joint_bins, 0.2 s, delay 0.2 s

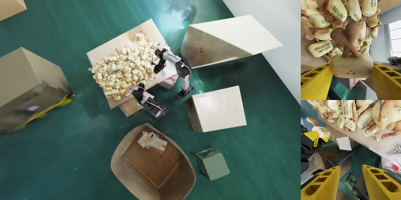R joints 0 118 85 -71 -37 -15, 332 -81 210, -19 60 -77, 11 -77 -63, 47. L joints 8 98 23 34 35 -43, 347 135 162, 69 -47 -54, 22 -58 79, 71. Camera 56 230 1439, 8 -7 -99, -64 -77 0

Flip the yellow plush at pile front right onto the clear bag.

121 113 92 158 162 80 85 127 127 130 83 98 127 163
